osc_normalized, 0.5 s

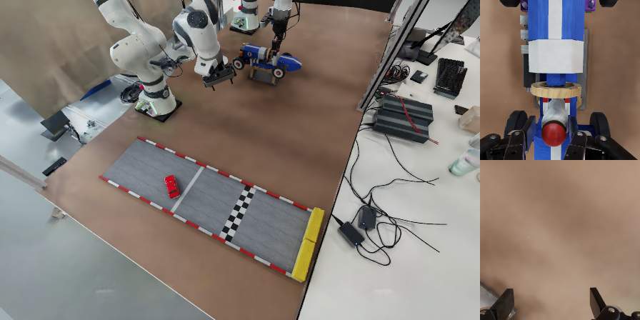R 347 -420 214, -1 30 -95, -70 -68 -21, 88. L 434 15 185, -1 -1 -100, -10 99 -1, 43. Camera 846 -1128 869, -28 48 -83, 87 49 -2

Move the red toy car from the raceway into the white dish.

[0.017, -0.371, -0.048, -0.064, 0.006, -0.017, -1.00, -0.051, 0.019, 0.217, -0.094, -0.018, -0.003, -0.97]
